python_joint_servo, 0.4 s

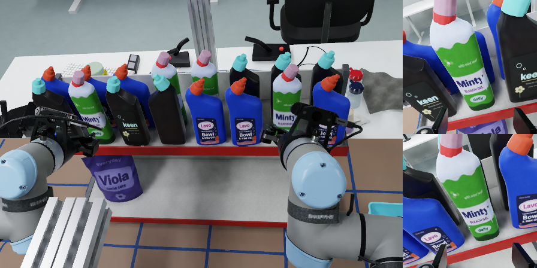R joints 86 -101 101 -145 -81 16, 605 -245 515, 82 8 -57, -12 -94 -31, 71. L joints -90 -81 -101 -33 95 16, 608 261 515, 83 7 -56, -10 -96 -27, 70. Camera 13 -198 1196, 65 17 -74, 11 -99 -13
right.servo_j([1.499, -1.761, 1.770, -2.535, -1.417, 0.272])
right.gripper.move(0.071)
left.servo_j([-1.572, -1.418, -1.755, -0.580, 1.657, 0.277])
left.gripper.move(0.070)

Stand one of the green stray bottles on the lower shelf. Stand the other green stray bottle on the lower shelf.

right.servo_j([1.536, -1.656, 1.765, -3.072, -1.515, 0.471])
right.gripper.move(0.064)
left.servo_j([-1.502, -1.482, -1.773, -0.078, 1.519, 0.486])
left.gripper.move(0.064)
